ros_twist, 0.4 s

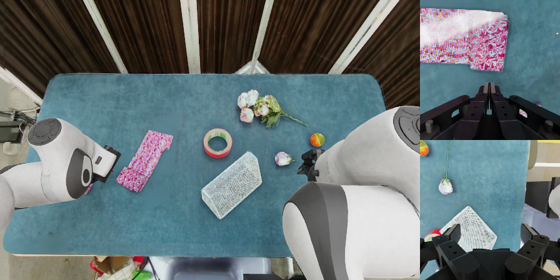R 324 -246 303, -3 2 -100, -100 -1 3, 85. L 431 307 59, 0 -1 -100, -93 38 0, 1. Camera 241 -33 851, 35 0 -94, 1 -100 0

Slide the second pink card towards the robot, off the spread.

right_twist: {linear: {x: 0.000, y: 0.000, z: 0.000}, angular: {x: 0.00, y: 0.00, z: 0.00}}
right_gripper: {position: 0.085}
left_twist: {linear: {x: 0.009, y: -0.032, z: 0.004}, angular: {x: 0.00, y: 0.00, z: 0.00}}
left_gripper: {position: 0.000}
